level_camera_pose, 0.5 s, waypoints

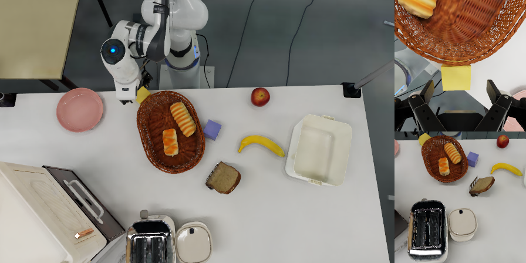R -236 1047 377, 0 100 0, -71 0 -70, 89. Camera 1150, 0 98 21, 100 0 0
R441762344500600500429500430089

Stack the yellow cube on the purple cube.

R441765347500600500435500424088
